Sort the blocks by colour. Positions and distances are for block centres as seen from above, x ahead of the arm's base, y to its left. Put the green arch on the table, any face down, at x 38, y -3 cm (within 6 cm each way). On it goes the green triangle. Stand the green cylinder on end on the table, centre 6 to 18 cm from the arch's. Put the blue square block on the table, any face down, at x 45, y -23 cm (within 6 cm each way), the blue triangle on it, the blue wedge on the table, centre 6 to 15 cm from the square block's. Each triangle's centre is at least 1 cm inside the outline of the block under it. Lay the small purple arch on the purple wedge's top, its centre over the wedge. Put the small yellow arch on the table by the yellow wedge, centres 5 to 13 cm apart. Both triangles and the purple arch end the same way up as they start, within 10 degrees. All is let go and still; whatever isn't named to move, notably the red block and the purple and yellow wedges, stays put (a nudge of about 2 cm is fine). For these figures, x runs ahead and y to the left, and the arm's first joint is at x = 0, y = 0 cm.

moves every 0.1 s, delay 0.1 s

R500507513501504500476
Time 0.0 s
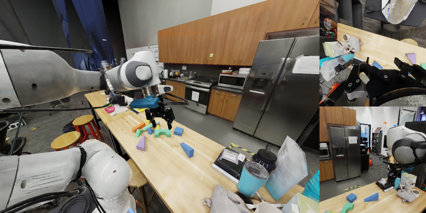C526 R498584358519597483419525554089e412520275

R499515526502507501476
R499517532502508501478
R499522539502510501488
R500523543502511501500
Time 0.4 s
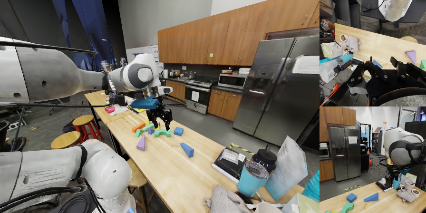C526 R498588364518597484423524559064e415517279

R500523547503513501500
R500517539502510501500
R501516541503511502500
R501516543503512502500
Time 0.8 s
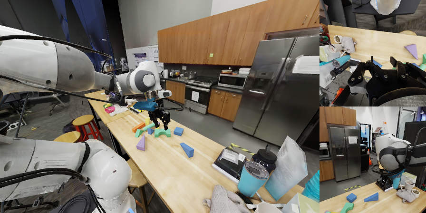C526 R497596374515598484429522567064e420511288

R501518548504513502500
R501515540503510501500
R502517542502510501500
R502518544503512502500
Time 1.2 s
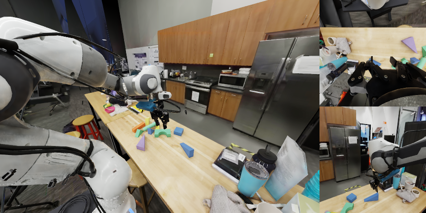C526 R497601385513598485436520574064e426507297

R501520548503513502500
R502516540503511502500
R502517541502511502500
R502518544503512502500
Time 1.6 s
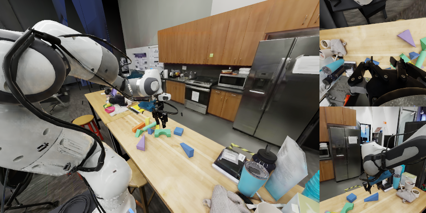C526 R496607395510599487443517581064e432504306

R502520548504513501500
R502517541503511501500
R502518541503511502500
R503519544503512502500
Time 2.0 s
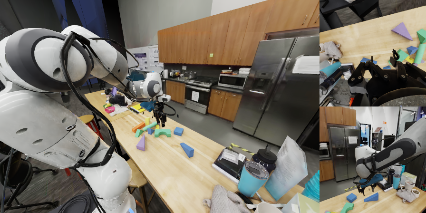C526 R496613406509599488452514586064e438503316

R503520548504513502500
R503517541503511502500
R502519542503511502500
R502519544503512502500
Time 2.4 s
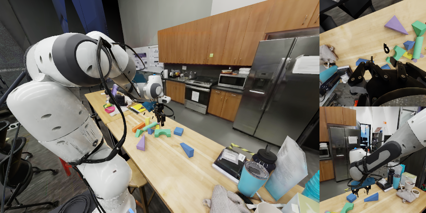C526 R495619418506599490462511592064e445504327

R502521548504513502500
R502517541503511502500
R503519542503511502500
R503520544503512501500
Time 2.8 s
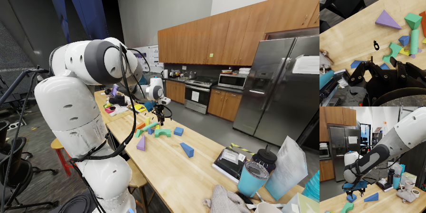C526 R495624427504600492470509595064e451505334

R502522549504512501500
R502518541503510501500
R502520542502510500500
R503521544502511500500
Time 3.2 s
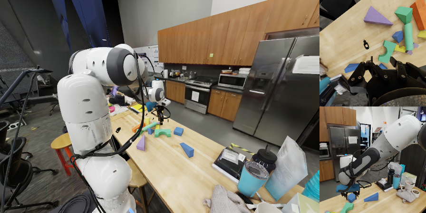C526 R494630438501600495480505598064e457509343

R503521546503511500500
R503519541503510500500
R504519536502509499500
R505517530502508499500
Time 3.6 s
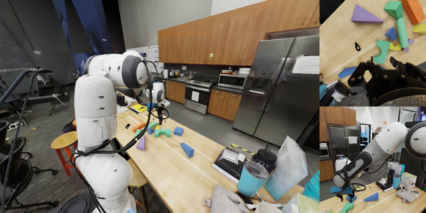C526 R494636448499600497490503599065e462513351

R505515526502507499500
R505513522502506499500
R506510519501505498500
R506508516501504498500
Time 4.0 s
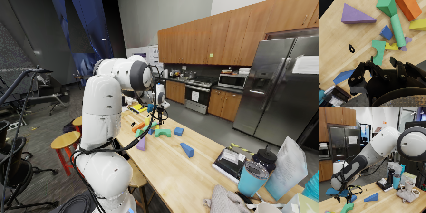C526 R494641454498600498496502600065e464516356

R505507515501504498500
R505506514501503498500
R506506514501503498500
R506506513501503498500
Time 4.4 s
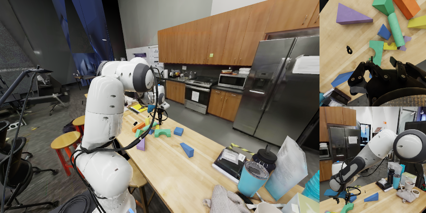C526 R493643456498600499498501600065e466518358

R506504511501503498500
R506502509501502498500
R506500507
R506499506
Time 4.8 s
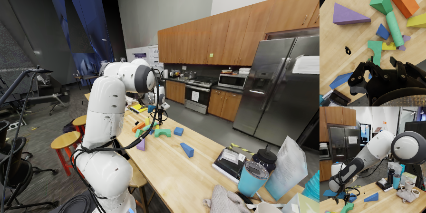C526 R494644458498600499500501600065e466519359

R505499505
R505499505
R504499504
R503500503
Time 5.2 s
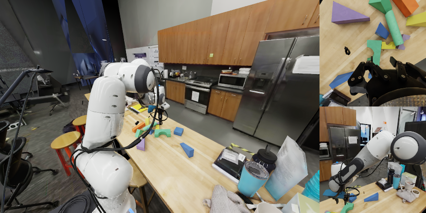C526 R495644458499600499500501600065e466520360

R501500502
hold
hold
hold
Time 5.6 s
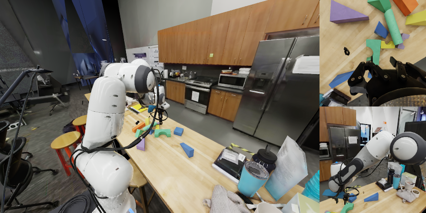C526 R495644459500600500501500600065e466520361

hold
R507513498500501500500
R513526496500502500500
R514540495
R511549494500503500500
R506540496
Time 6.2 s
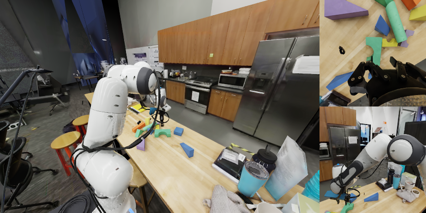C526 R499655458500600500503500600065e469524364

R501535497
R499531499
R498526500
R499524500
